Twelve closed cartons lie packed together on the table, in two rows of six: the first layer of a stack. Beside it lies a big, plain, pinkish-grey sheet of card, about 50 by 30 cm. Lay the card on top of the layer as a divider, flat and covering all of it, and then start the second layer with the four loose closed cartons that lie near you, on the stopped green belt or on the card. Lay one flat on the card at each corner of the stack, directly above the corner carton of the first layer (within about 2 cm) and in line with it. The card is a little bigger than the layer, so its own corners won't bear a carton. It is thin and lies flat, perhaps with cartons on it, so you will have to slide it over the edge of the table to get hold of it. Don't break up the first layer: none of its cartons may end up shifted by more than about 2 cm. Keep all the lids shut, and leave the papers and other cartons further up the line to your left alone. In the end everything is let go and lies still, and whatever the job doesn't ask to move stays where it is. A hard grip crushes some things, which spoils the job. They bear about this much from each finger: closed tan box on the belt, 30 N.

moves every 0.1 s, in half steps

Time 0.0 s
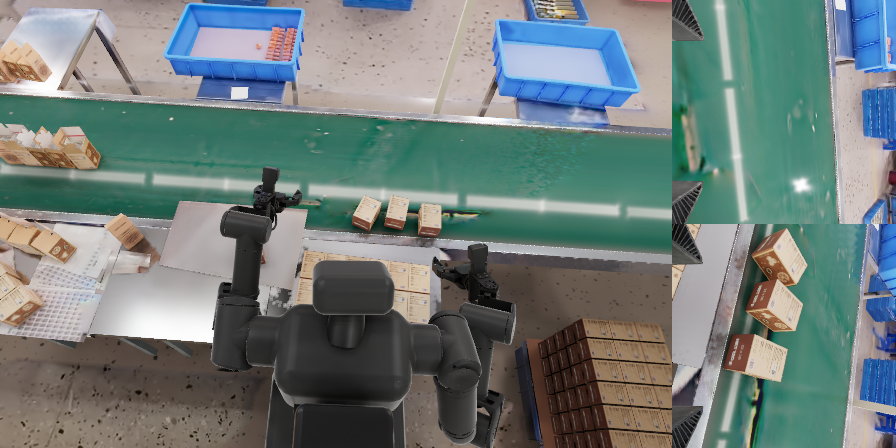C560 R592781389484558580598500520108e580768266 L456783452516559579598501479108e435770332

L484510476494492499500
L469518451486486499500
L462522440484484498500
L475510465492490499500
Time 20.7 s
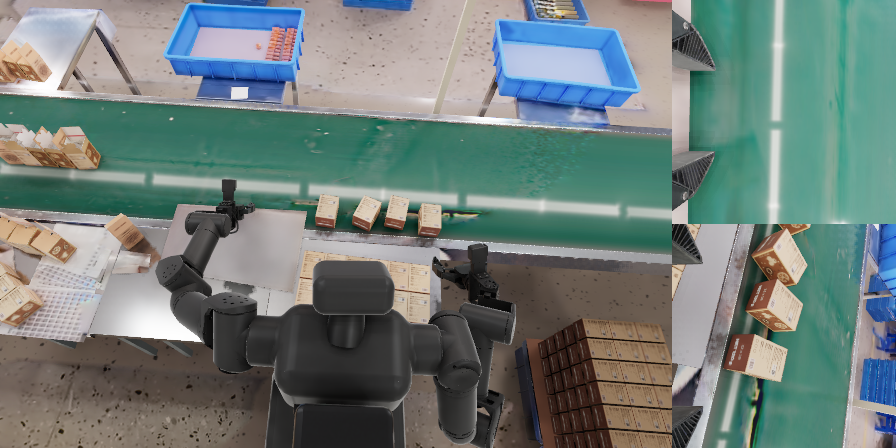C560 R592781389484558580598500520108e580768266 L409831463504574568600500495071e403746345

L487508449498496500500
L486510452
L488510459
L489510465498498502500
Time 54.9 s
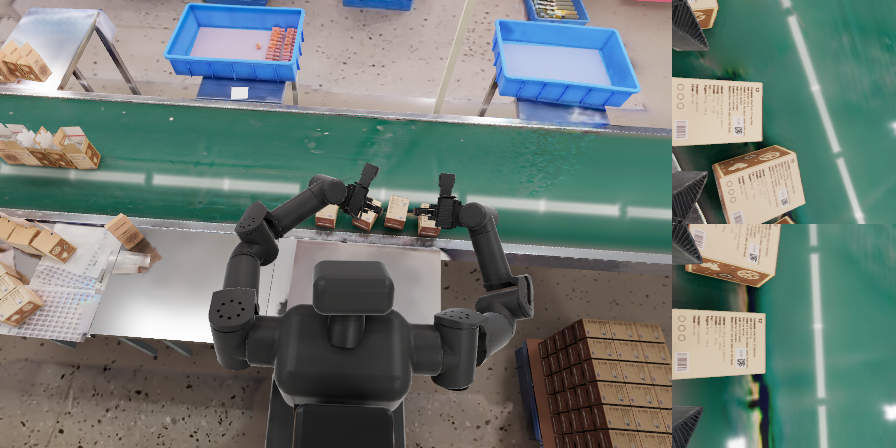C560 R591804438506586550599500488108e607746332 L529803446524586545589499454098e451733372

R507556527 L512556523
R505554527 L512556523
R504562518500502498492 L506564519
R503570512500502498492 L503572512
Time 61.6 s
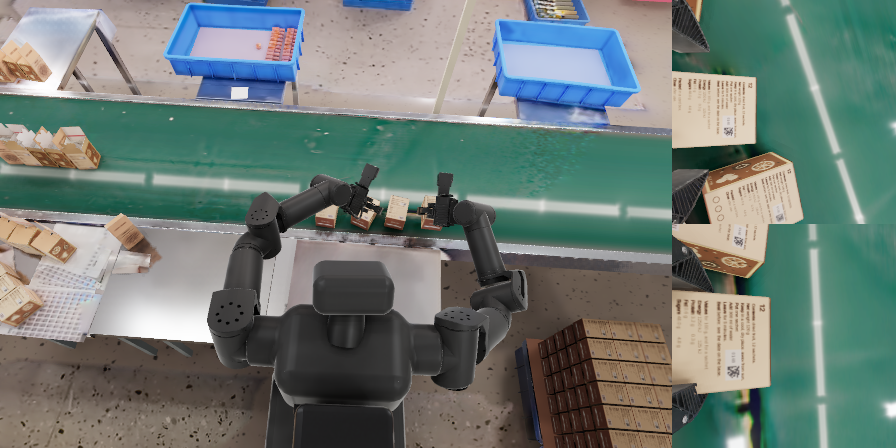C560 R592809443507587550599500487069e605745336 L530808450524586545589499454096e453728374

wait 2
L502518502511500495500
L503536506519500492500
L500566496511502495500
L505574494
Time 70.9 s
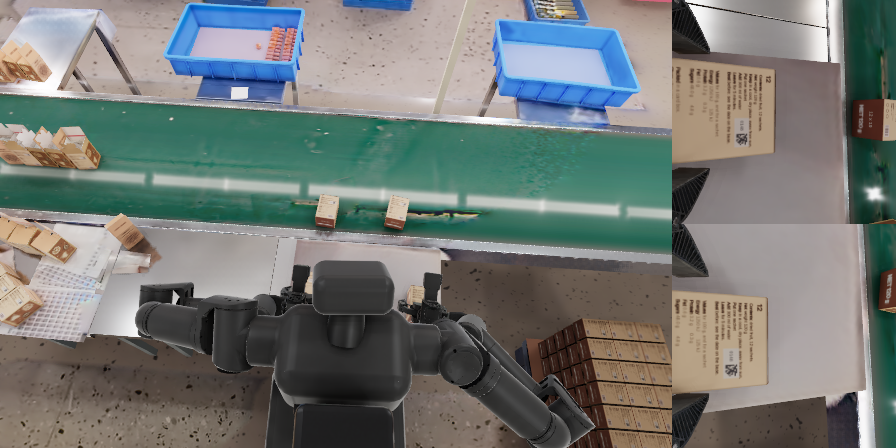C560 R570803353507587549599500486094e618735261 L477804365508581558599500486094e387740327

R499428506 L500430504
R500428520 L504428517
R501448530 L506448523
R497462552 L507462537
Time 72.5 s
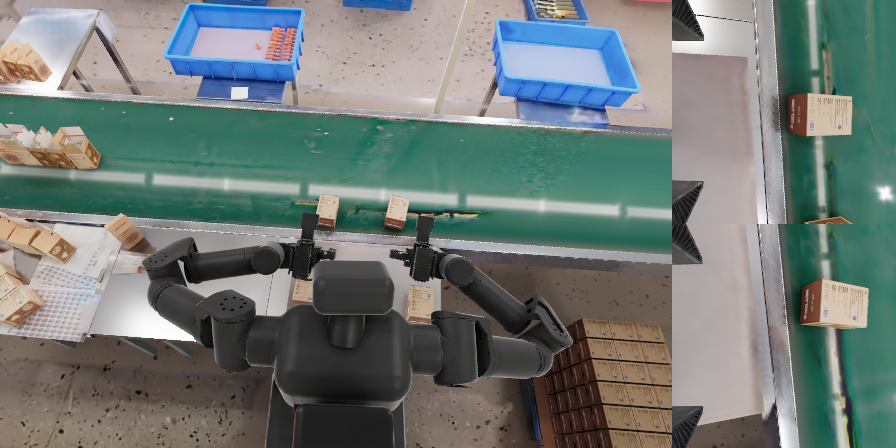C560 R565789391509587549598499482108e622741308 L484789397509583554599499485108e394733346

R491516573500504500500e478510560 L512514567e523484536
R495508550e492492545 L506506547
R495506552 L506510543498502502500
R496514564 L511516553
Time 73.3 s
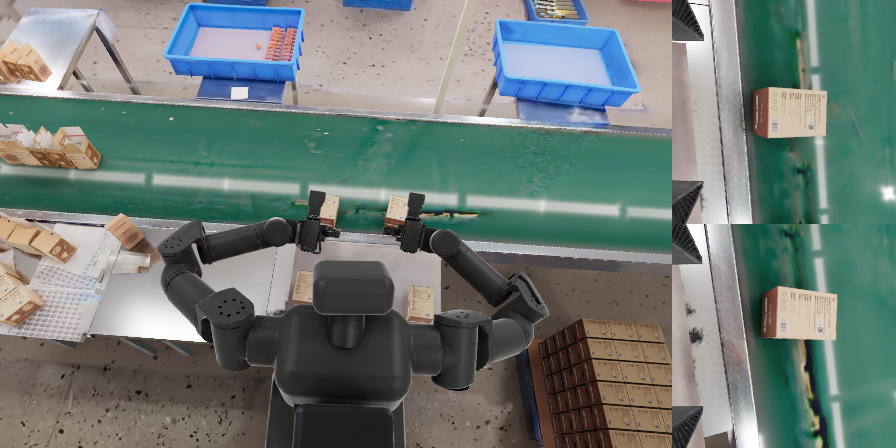C560 R563795414511587548598500479108e614743326 L487794418509585553599500483108e403731356

R495516574500504500500 L512514567498500500500
R495508550 L506510543
R493508548 L506510543
R494514562e474490544 L511516553498502502500
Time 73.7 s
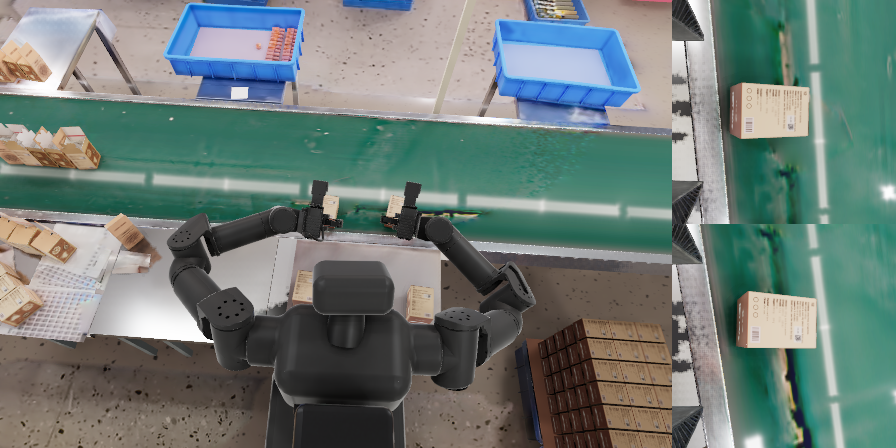C560 R561797425511587548598500478108e608744333 L490797428510585551599499483108e408730360

R493514568500502500500e469488549 L510516561
R499508550 L504508545
R498506540500502498500 L505508535498500500500
R498508538 L505510535
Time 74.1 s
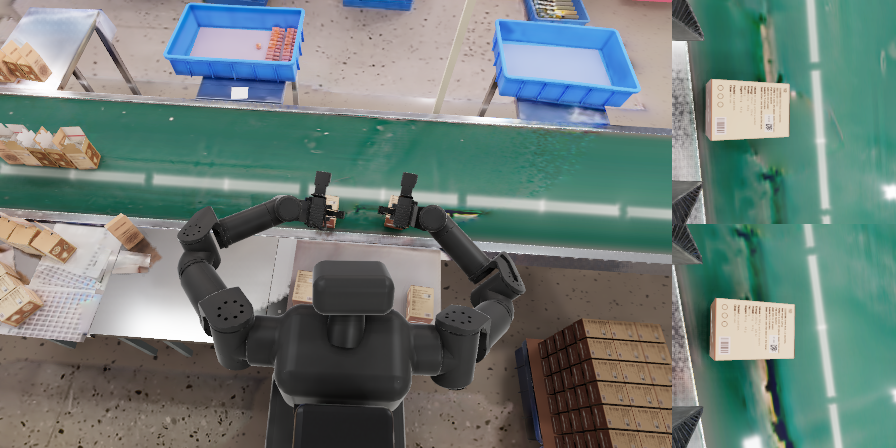C560 R560800435512587548597500477108e603742340 L491799437510586550598499482108e414729364

R497506536500502500500 L505508533
R497506530 L501508526
R498504524 L502506520
R500504518 L500504516
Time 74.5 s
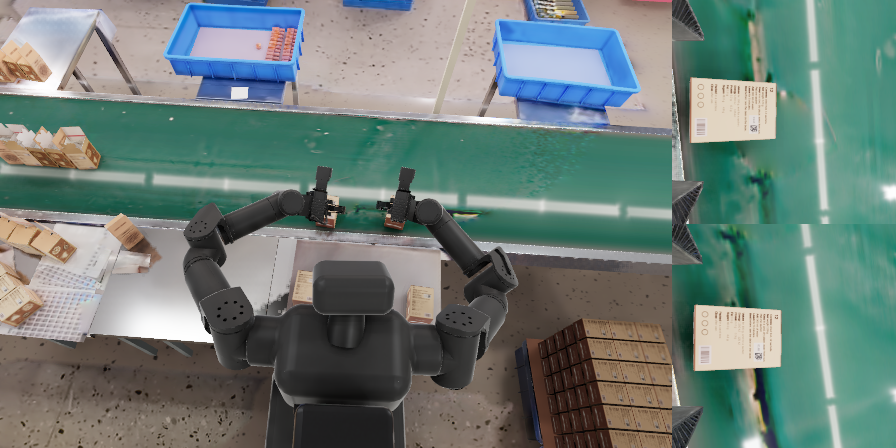C560 R560801440512587548597500476108e600742344 L492800442510586550598499483108e417729366

R500502516 L503504514
R501504514 L503504512498500502500
R499502514500502500500 L503504512
R501502514e497488512 L503502512
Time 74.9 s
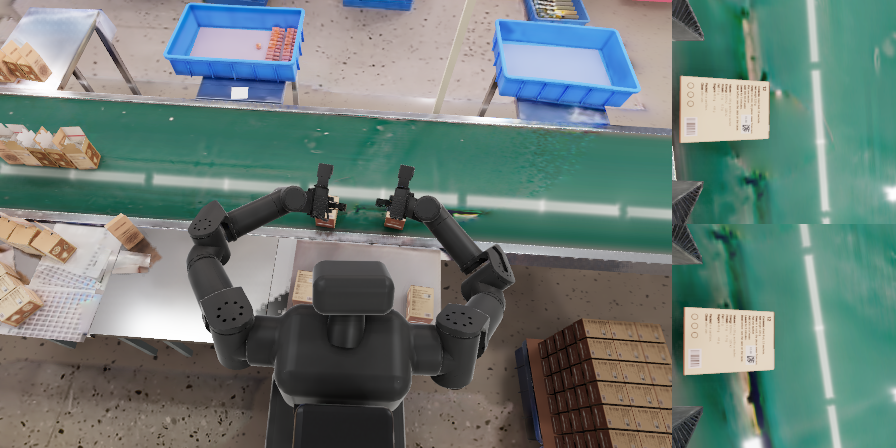C560 R559801443512587548597500476108e598741346 L493801444509586549598499483108e419728368

R501502512e499486512 L499504508
R503500506 L500502504
R506500503
R504500500
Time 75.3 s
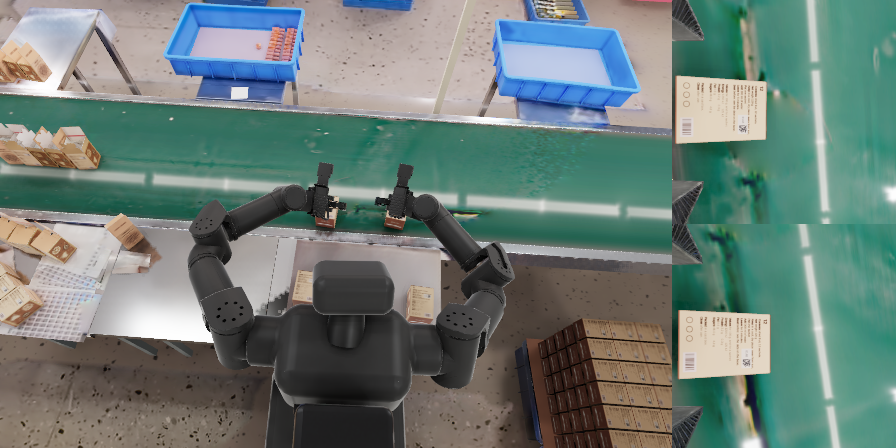C560 R559802444512587548597500476108e598740347 L493801445509587549599499483108e420728368

R504500500
R504500500
R504500500
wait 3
R507526515 L503526514
R511552529 L503552528
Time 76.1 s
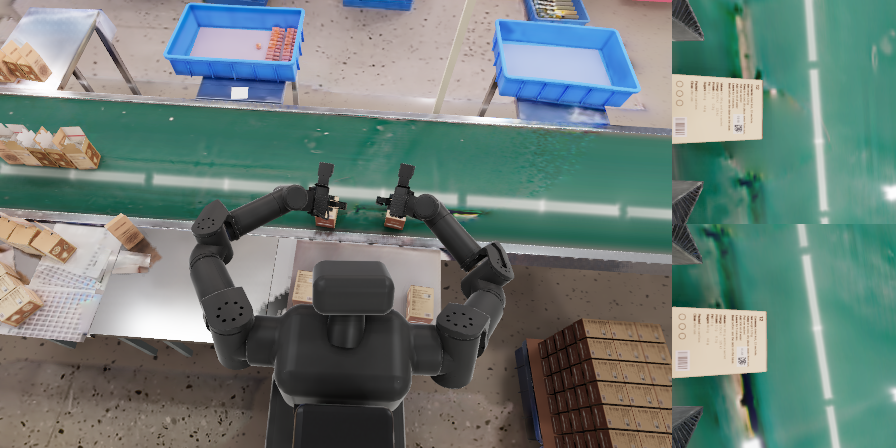C560 R560805446512587548597500475108e597739348 L493804448510586550598499482108e422729369

R513566533 L501568530
R508546523 L500550520
R505548513500500498492 L499552512500500502492
R501560510500500500492 L501564510500500500492
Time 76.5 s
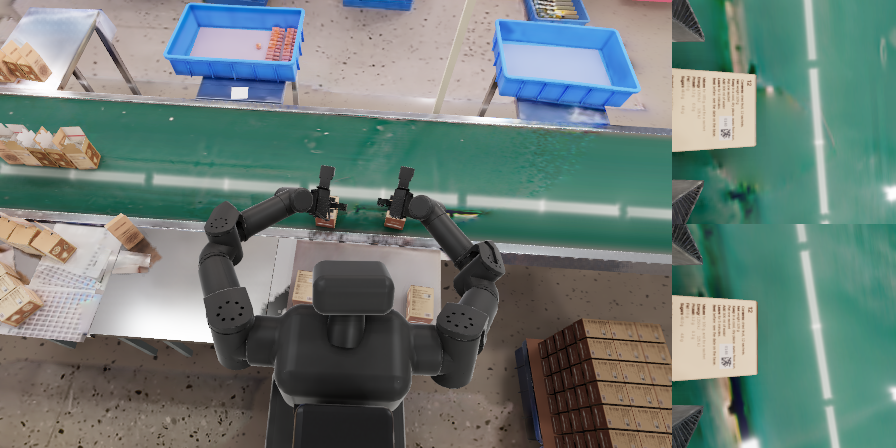C560 R562815451512587549597500475106e592740350 L494815452509586550598500482106e428731370

R498556502498500500489 L498558502498500500489
R498542498498500498492 L498540500498500500492
R496532500 L498530502
R496522496500500500484 L500520498500498500484
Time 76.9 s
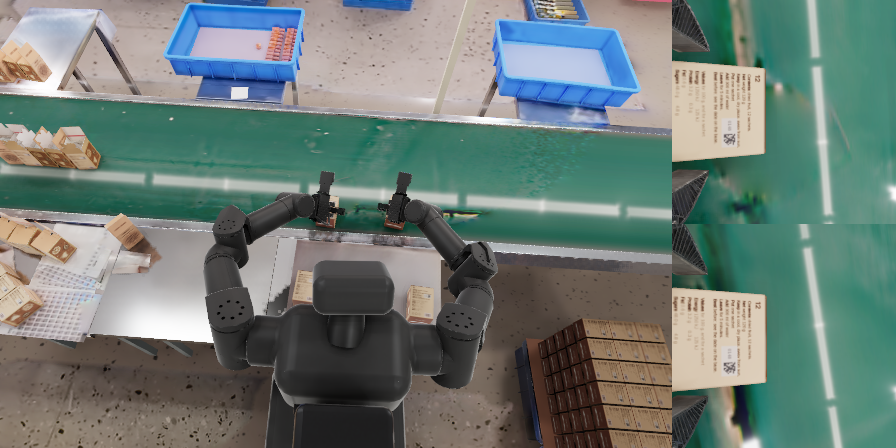C560 R563823452513587548597499475096e589742351 L494822453510586549598499482095e431734369

R496510496500500500484 L498510496500498502484
R496504498500500500484 L500502498500500500484
R496502500500500500484 L502500498500500500484
R496502500500500500484 L500500500500500500484
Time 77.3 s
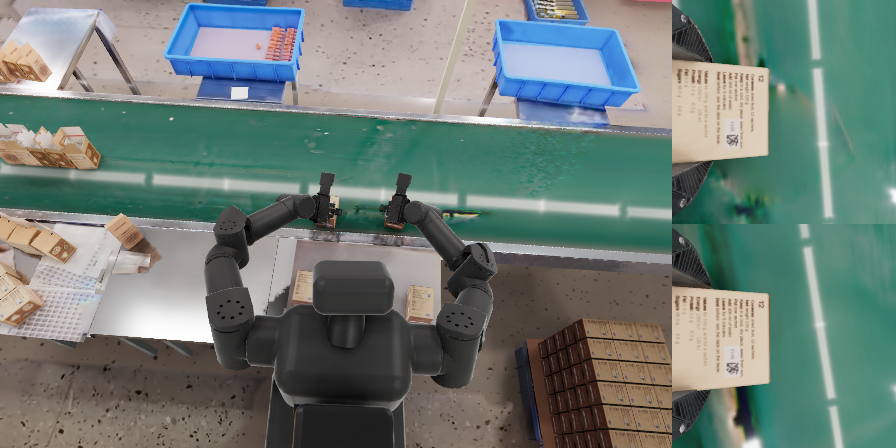C560 R562823451513587548597500474076e589742350 L494823453509586550598500482075e432734369

R496502498500498500484 L500500500500500500484
R500502498500500500484 L500500500500500500484
R500502498500500500484 L500502498500500500484
R500502498500500500484 L500502498500500500484
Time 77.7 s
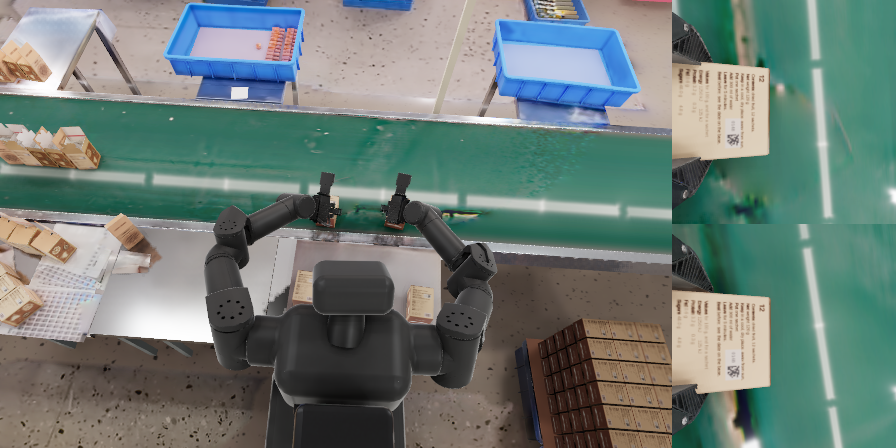C560 R562823452513587548597500475071e589742350 L494823453509586550598500482069e432734369

R500502498498500500492 L500502498500500500484
R500502498498500500492 L500502498498500500492
R500502498500500500492 L500502498498500500492
L500502498500500500492e500508496
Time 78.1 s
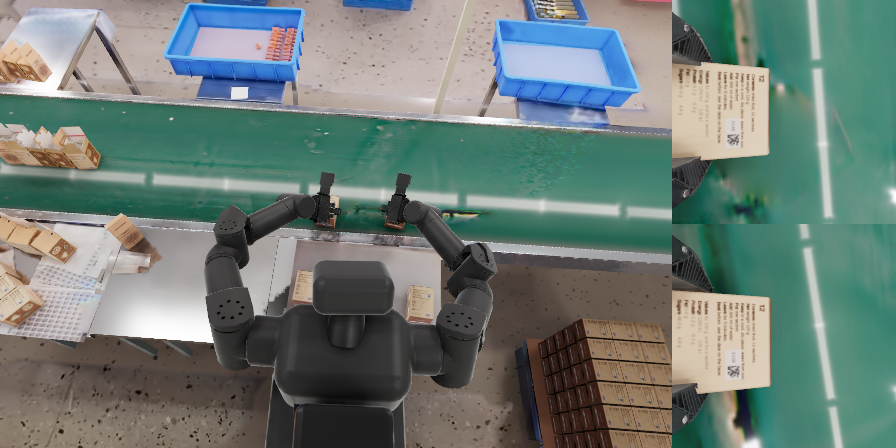C560 R562823452513587548597500475070e589742350 L494823453509586550598500482068e432734369

hold
hold
hold
R500482498 L500482498
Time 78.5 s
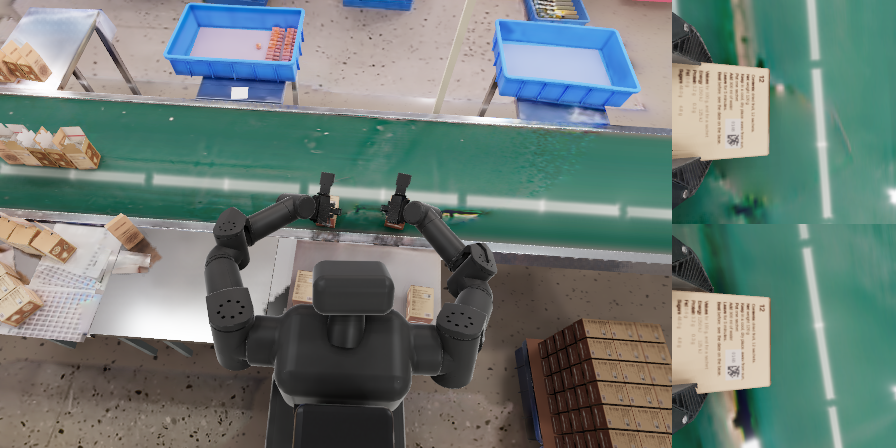C560 R562823451513587548597499475070e589742350 L494823452509586549598500482069e431735369

R500462498 L500462498
R499424506 L499424506
R499396514e514486503 L501394514
R498420518e506492503 L502422516
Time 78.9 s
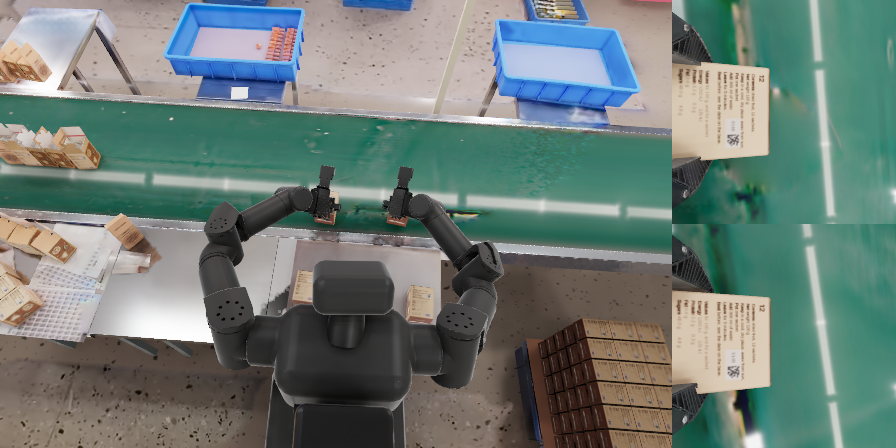C560 R563811450514587547597498475069e592741350 L493811451509587548598500482069e428731370

R497464514 L503464512
R496494504 L499492506
R497492506 L499494506
R497490508 L499492506
R497490508 L499492506
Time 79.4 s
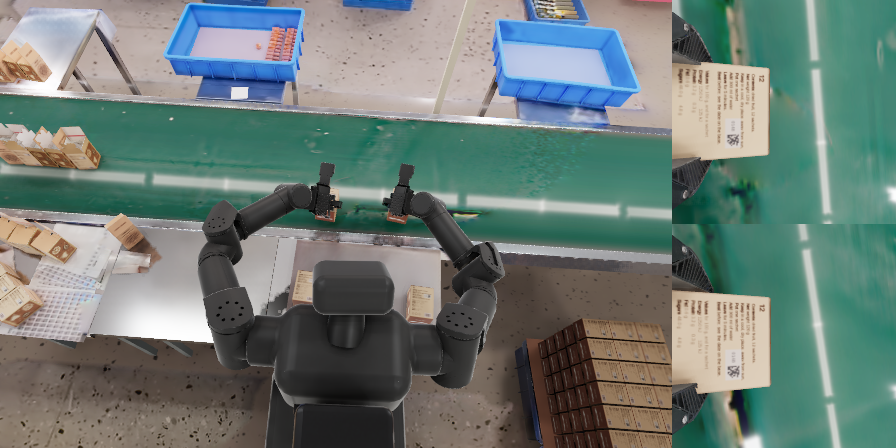C560 R562810451513587547597499475070e592741350 L494809452509587549598500482069e427730370

R497490506 L499494506
R500492504 L500496504
R500494504
hold
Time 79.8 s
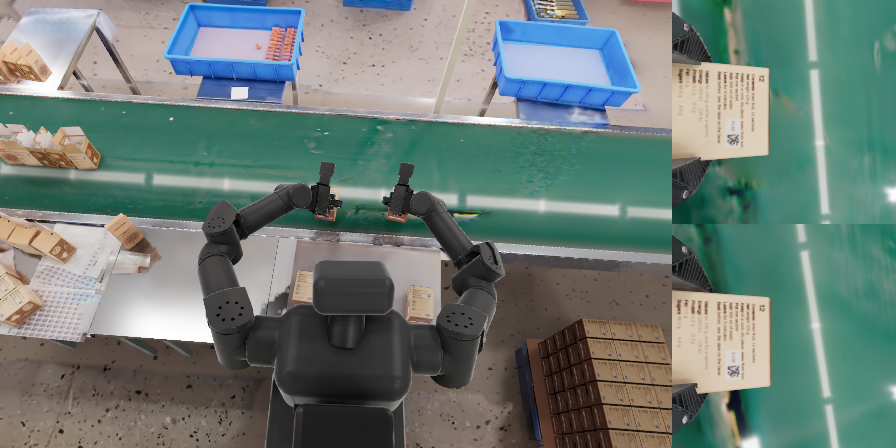C560 R562809451513587548597500475070e592740350 L494808452509586549598500482069e427730370

hold
hold
hold
R504484474500498500490 L494486479
R509468451 L490470457
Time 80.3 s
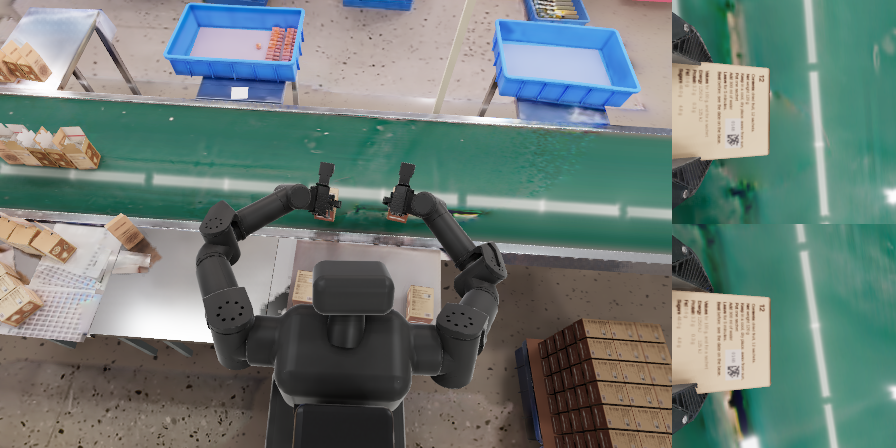C560 R563806448513587548597499475070e595741348 L492806450508586550598501483069e424730369

R512464441500496500490 L493466447
R510466439 L495466447498500498490
R508464436498496502490 L493466445
R508466436498496502490 L493464447
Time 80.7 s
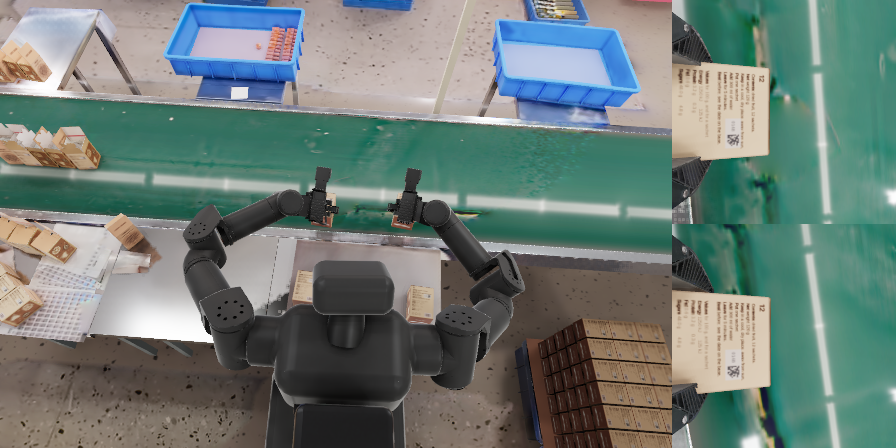C560 R564799438512587548597500477070e603741341 L491800441508587549599500483068e416730366

R512470435500496500490 L493470445500500498490
R511476431500496500490 L492474441e464512474
R511482429500494500490 L490478441
R511492427 L492484437498498500490
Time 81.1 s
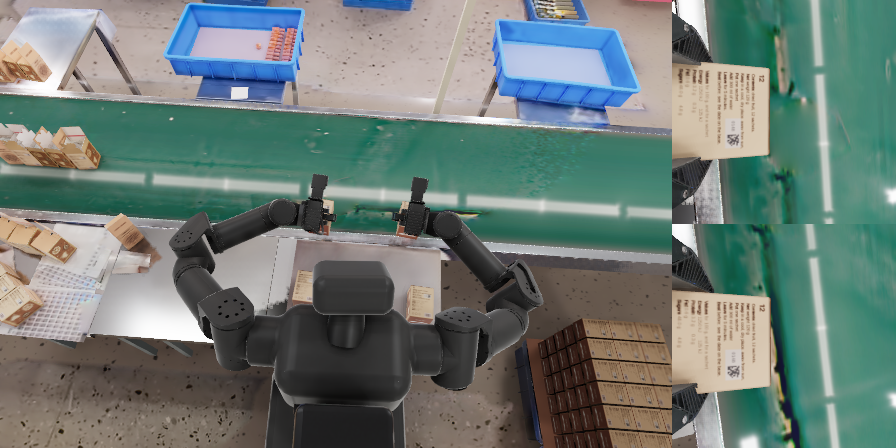C560 R567793424510587549598500480070e613740331 L488794428508586550599500484068e408731360

R513500423 L490490437
R511506423498496500490 L492496433
R511508423e545470446 L490502435
R513510423498496500490e544464444 L490506435
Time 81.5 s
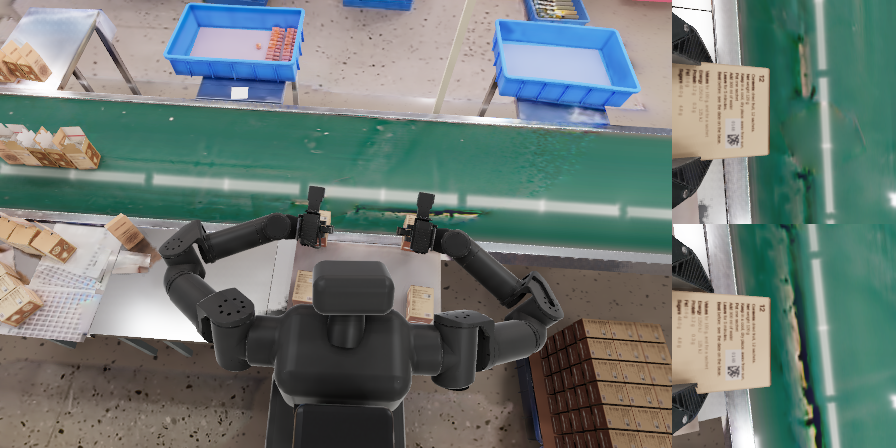C560 R569792412509586550598501481069e620737322 L486793417507587550599500485068e403732356

R512514421498494498490 L488510435500500500490
R512514421498494500490 L488512435
R512512421 L489514431e472494475
R514512421498496498490 L488512433498500500490e474492477
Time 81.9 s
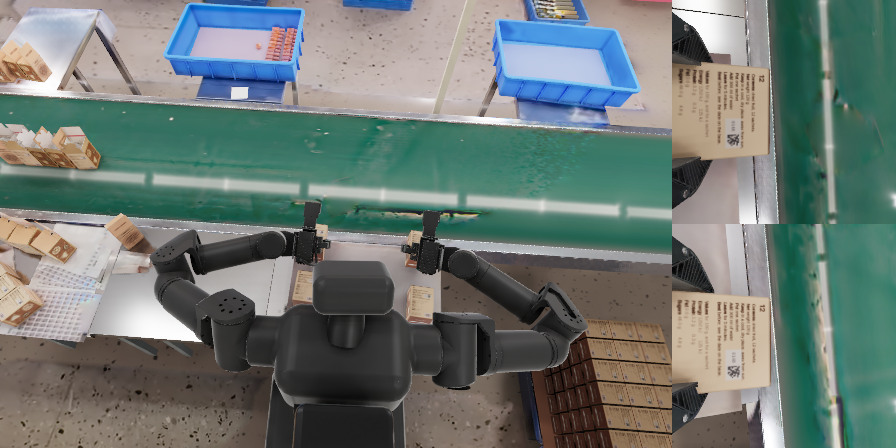C560 R571794395507586550599501484068e628728310 L483795403507586550599500486068e397733349

R511514423 L489512445
R510514433 L494514457
R507512452496496500490 L497512472
R503516466 L498516480
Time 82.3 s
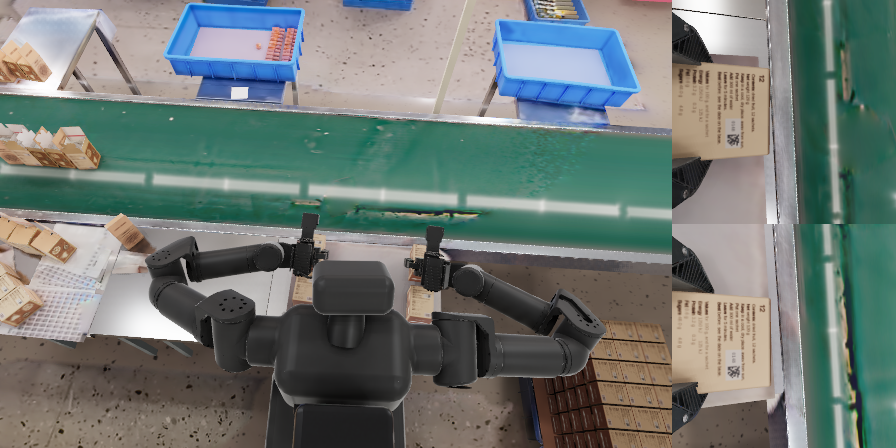C560 R573796385507587550599500486068e632720303 L482796396507586550599500486069e395733346

R504520474 L496518483500498500490
R502528478 L498526484
R500530482 L499526488e498496502
R499528488 L501524492e500492504
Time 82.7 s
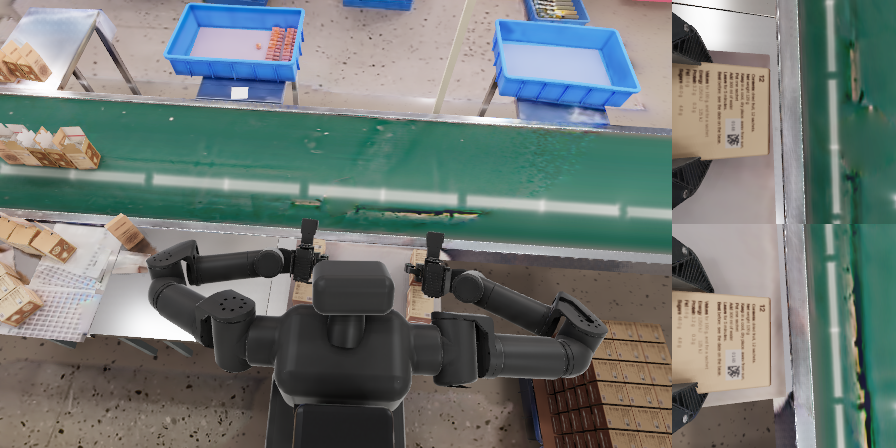C560 R574800383507587550599500487069e633719302 L482801394507586550599500487069e394734345

R499522490 L498518498
R499518492 L498514498
R501518492 L500514498
R499520494 L500518498
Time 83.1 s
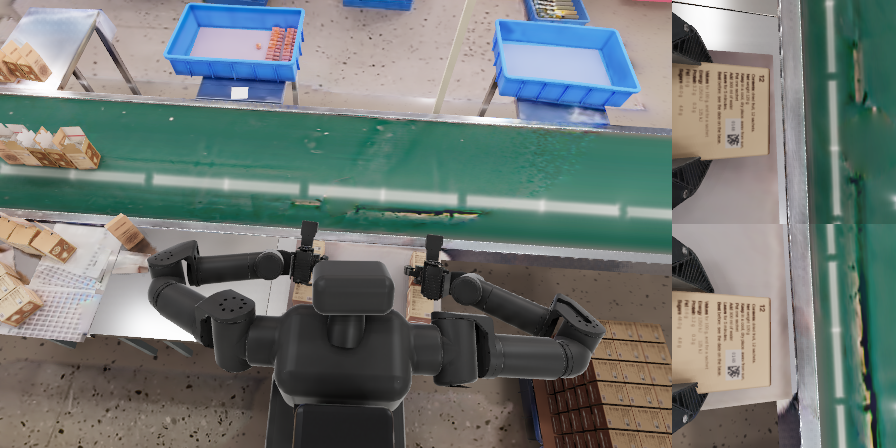C560 R574803382507587549599500487069e632720301 L481803394507586550599500487069e394734345

R499520494 L500518498
R499514494 L500514498
R499510494 L502508498
R498506496 L502504498
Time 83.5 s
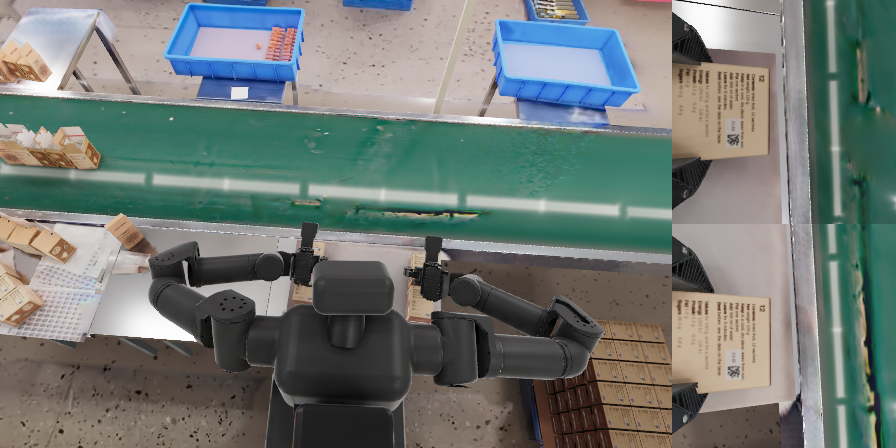C560 R574804382507587549599500487069e632721301 L481805394507586550599500487069e394735345

R498504496
R500504496
R500504496
R500504496
R500502496
hold
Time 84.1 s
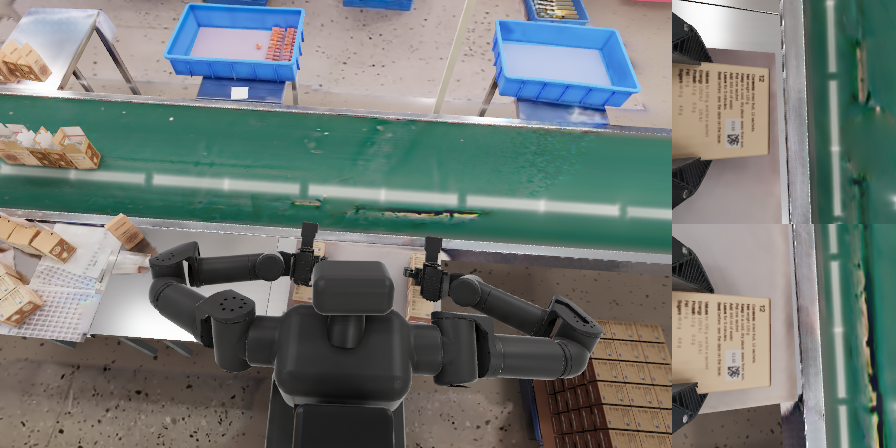C560 R574805382507587549599500487069e632721301 L481805394507586550599500487069e395735345

hold
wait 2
R498500500500500500527 L500502498500500500526
R498500500500500500527 L500502498500500500526
R498500500500500500522 L500498500500500500521
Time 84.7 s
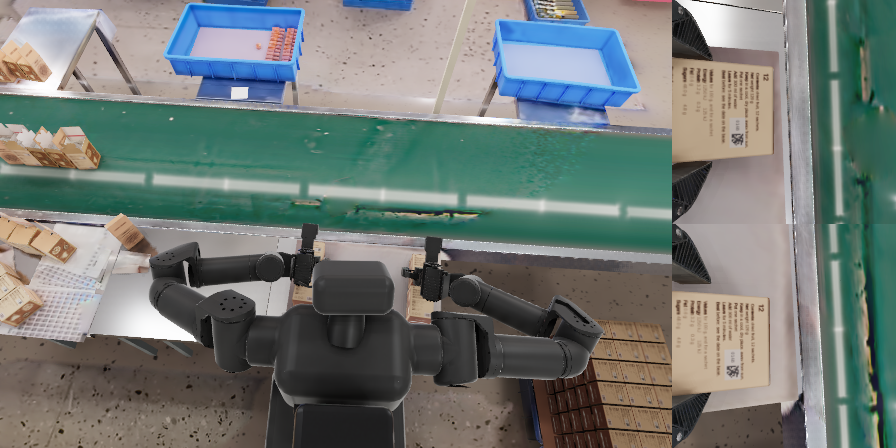C560 R574805381507587549599500487089e632721301 L481806393507587549599500487089e395735345

R498500500500500500509 L500496504500500500509
L500496504
L500496504
hold
